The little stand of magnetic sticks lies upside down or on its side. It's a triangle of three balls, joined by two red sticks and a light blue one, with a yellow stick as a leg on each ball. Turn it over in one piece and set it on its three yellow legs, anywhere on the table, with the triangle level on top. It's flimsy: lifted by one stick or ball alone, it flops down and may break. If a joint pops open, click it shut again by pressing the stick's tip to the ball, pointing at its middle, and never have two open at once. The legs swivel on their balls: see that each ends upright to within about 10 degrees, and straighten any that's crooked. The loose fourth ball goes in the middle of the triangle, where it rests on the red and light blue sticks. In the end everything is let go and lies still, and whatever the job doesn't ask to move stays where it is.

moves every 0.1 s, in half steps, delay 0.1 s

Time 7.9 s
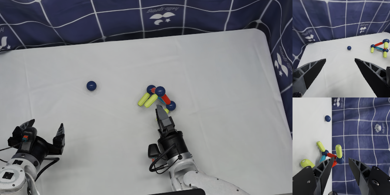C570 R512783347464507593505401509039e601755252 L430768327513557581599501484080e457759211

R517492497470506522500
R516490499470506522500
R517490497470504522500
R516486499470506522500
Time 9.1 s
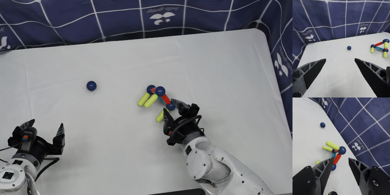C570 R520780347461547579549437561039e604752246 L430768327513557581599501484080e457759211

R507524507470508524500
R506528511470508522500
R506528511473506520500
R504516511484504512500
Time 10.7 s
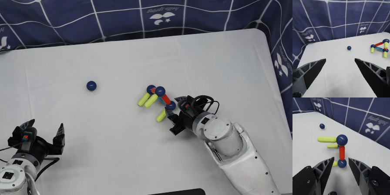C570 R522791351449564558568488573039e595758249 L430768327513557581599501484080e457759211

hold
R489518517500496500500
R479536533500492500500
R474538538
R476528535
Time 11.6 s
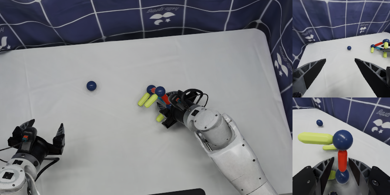C570 R515801359447564556565488575039e590760257 L430768327513557581599501484080e457759211

R490512513
R490508511
R493506509
R493504507
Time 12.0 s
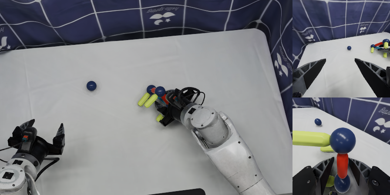C570 R513803361447564556565488575039e588761258 L430768327513557581599501484080e457759211

R495504507
R494506509
R495506507
R497502506
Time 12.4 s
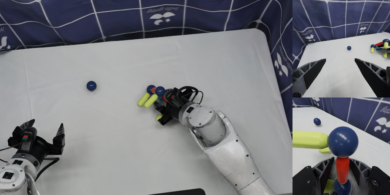C570 R512804363447564556565488575039e587761260 L430768327513557581599501484080e457759211

hold
hold
hold
hold
R498500500500500498472
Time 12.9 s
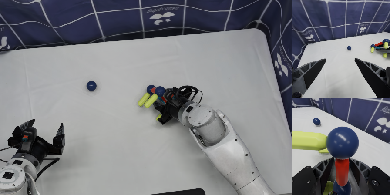C570 R512805363447564556565488575039e587761260 L430768327513557581599501484080e457759211

R500500500500500500472
R500500500500500500484
R500500500500500500493
R500500498500500500493
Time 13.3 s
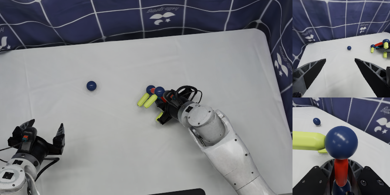C570 R512805363447564556565488575018e587761260 L430768327513557581599501484080e457759211

R500500500500500500494
R500476500505498497504
R500452500509496493490
R499444504520494491490
R501452506527490486504
R503464505529488482500
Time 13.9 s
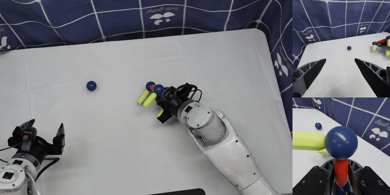C570 R512796364449561561562477575018e589760260 L430768327513557581599501484080e457759211

R503468505531488483500
R503470505531488483500
R504474503529488482500
R503474505529490482500
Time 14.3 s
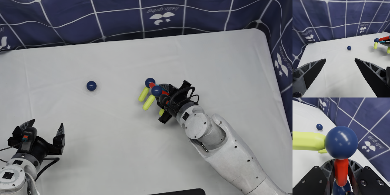C570 R512789365450553569551454572018e594758261 L430768327513557581599501484080e457759211

R503474505531490483500
R501478504531488483500
R503482505531488483500
R503486505531488483500
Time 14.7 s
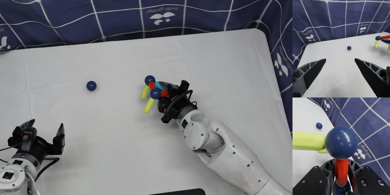C570 R512784366450542576539433563018e599755261 L430768327513557581599501484080e457759211

R505488505529488482500
R505492505529490482500
R505494507531490483500
R501500506529488482500
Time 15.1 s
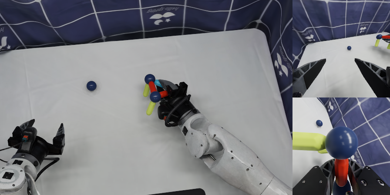C570 R512781367448529580523414546018e602753262 L430768327513557581599501484080e457759211

R503502507529488480500
R505502507531490481500
R503504507531490483500
R503506507529490482500
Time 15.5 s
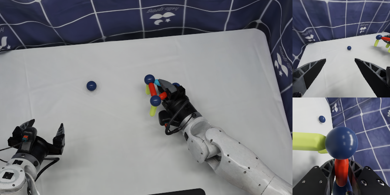C570 R512781368445519581510405529018e604752263 L430768327513557581599501484080e457759211

R503504509529490482500
R503510507527490486500
R503518507522492487500
R501516504511496492500
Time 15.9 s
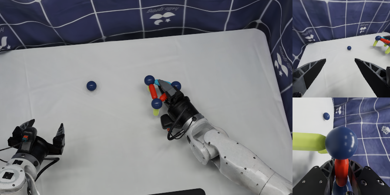C570 R512783368441509580498401510018e604751265 L430768327513557581599501484080e457759211

R497510504
R498506502
R498510500
R498508500
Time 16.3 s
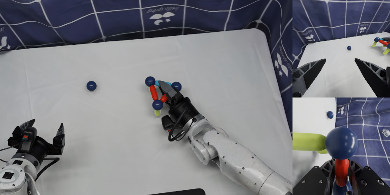C570 R513786369440508580495400507018e603752266 L430768327513557581599501484080e457759211

R498508500500498500490
R498508500
R498508502502500500504
R498504500
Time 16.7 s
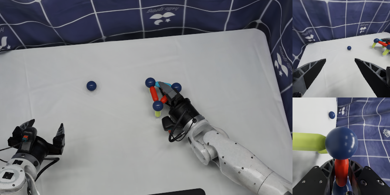C570 R513788369440508580495400507018e602752266 L430768327513557581599501484080e457759211

R498500500
hold
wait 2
R498502500
R498506500
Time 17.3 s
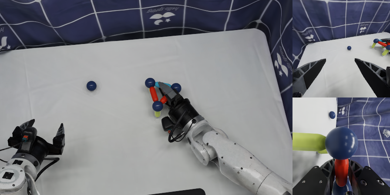C570 R513788369440508580495400506018e602752266 L430768327513557581599501484080e457759211

R498506500500500500514
R500502500
hold
R502500498500500500496
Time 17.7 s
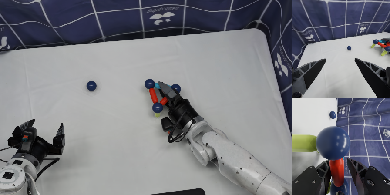C570 R513789369440508580495400506031e601753266 L430768327513557581599501484080e457759211

hold
R503500496
R503502496500500500510 Le511504508
R505502497500500500510 Le513504510
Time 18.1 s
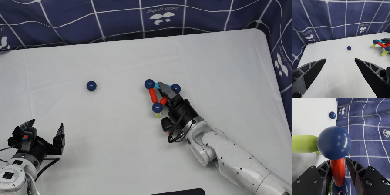C570 R512789368440507580496400506031e602752266 L430769327513557581599501483080e456759212

R505502497498500500519 L509510520498506502473
R505502497498500500514 L518524537491516505473
R507502497500500500513 L528534551487522506485
R507504495500500498507 L530536555487524506500
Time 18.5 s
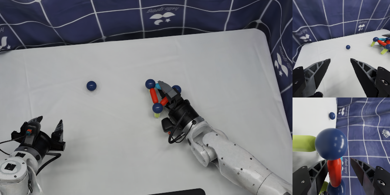C570 R513788368440507579496400506051e602752265 L432772332517560578597502477055e452760215

R509506493 L530532551489522504500
R517504482 L528532551489522506500
R525502471 L532536556487524506500e465502571
R527502468 L530534553487522506500e472500575
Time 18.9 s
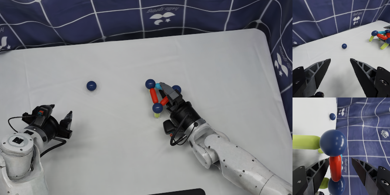C570 R514788366440507579496400505056e604751264 L437779342526568569592503462054e441760226

R532504463 L532530556489522504500
R537502457 L531532558489524506500
R537506457 L528532555489522506500
R540504454 L528532553489522506500
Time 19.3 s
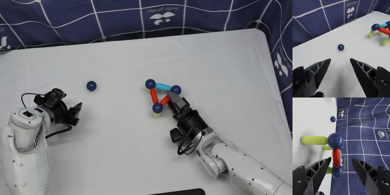C570 R520787358440507579496400505056e610747259 L443786353533574558585502448054e435758241

R545502446 L530534555487522506500
R545502444 L530532553487522506500
R543496448 L527530545491516505500
R538486453 L523528534495510503500
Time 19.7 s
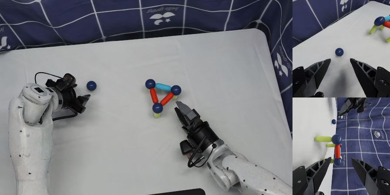C570 R527786349440506580496400505056e617741254 L449794363538580546577501436054e432755256

R531486460 L522526526496508501500
R525490468 L517520521496508501500
R520496477 L514512514
R515496482 L513512510
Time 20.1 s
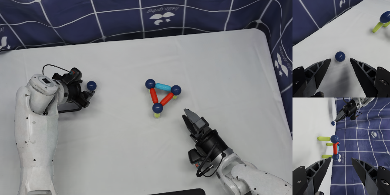C570 R533782342440507579496400505056e623734251 L451798368539582543574500432054e434753263

R515494484 L513516508
R512492486 L513514508
R510496487 L513510506
R509498491 L511508506
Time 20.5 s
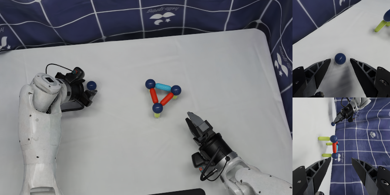C570 R535780339440507579495400505056e625730251 L453801370539582542574500432054e435753264

R509498493 L510508504
R509496493 L510508504
R507496493 L509508506
R507498493 L509506506
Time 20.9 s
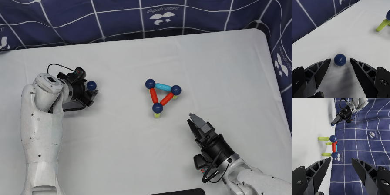C570 R536779338440507579495400506056e626728251 L454803370539582542574500432054e436754265

R505500495 L508502503
R504502499 L508500501
L508500501
L506500501
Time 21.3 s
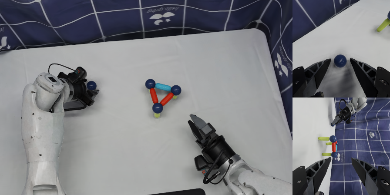C570 R536779337440507579495400506056e626727251 L454804371539582542574500432054e437753266

L504498499
hold
hold
hold
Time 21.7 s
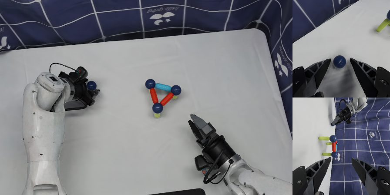C570 R536779337440508579495400506056e627727251 L455804371539582542573500432054e437754266

hold
L498504500
L496508501
L496508501500500500474
L498502502500500500474
L498498502502500500485
L498498502502500500494
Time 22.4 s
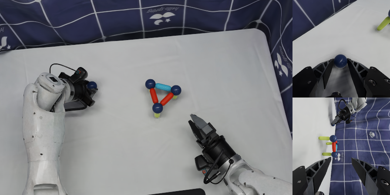C570 R537779337440508579495400506056e627727251 L454805371539582542573500431034e437753266

L498500500500500500494
L498500502500498500494
L506474499500504500504
L517448497500508500500
L529416498502514502500
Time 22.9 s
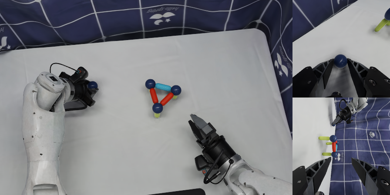C570 R537779337440508579495400506056e627727251 L456802370541582541572499430034e436753266

L539402494502518502500
L558404493504522501500
L573416489502524500500
L577448486502522502500e482476524
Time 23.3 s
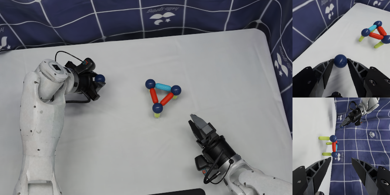C570 R537779337440508579495400506056e627727251 L466784368546582535562499421034e433749270

L571474489502518502500e487482518
L569490485499516504500
L546492491500510502500
L550496490500512500500
